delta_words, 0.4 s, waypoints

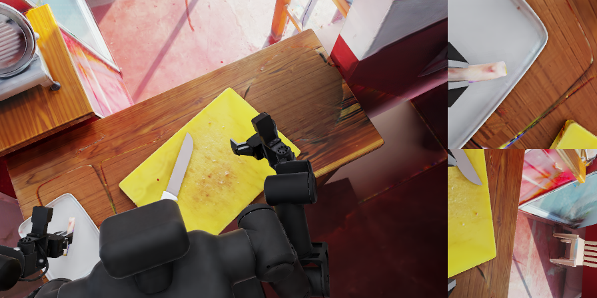R 63 1134 461, -49 56 67, 81 0 58, 107. L -499 1304 163, 16 91 38, 98 -9 -18, 15. Camera 1370, 0 94 33, 100 0 0

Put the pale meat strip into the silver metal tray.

L left 14 down 26 near 7 tipaway 0 close 2
